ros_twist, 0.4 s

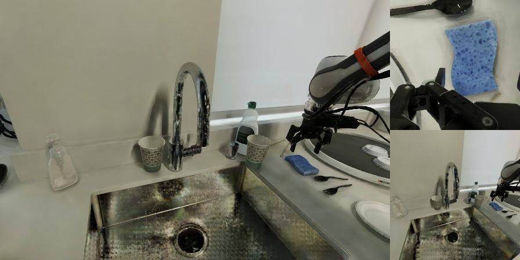R 553 -78 65, -1 0 -100, 42 91 0, 88. Camera 140 570 416, 83 -37 -41, -38 -92 6

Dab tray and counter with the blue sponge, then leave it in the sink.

twist: {linear: {x: -0.003, y: -0.004, z: -0.101}, angular: {x: 0.00, y: 0.00, z: -0.02}}
gripper: {position: 0.088}
